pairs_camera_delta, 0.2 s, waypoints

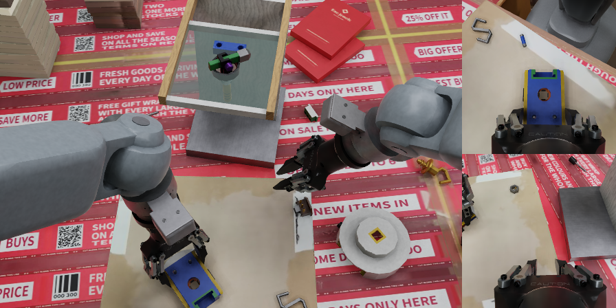R 86 45 896, -53 31 79, 24 -84 49, 30. L -76 199 846, 16 68 72, -81 51 -29, 64. Camera 840, 0 -51 -86

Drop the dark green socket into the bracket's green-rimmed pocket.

R: position x=+32 y=-40 z=+22 rotation rx=+2.0 ry=+8.5 rz=+15.3 grip=-1 | L: position x=+0 y=+4 z=+3 rotation rx=-0.1 ry=+0.0 rz=-0.1 grip=-16
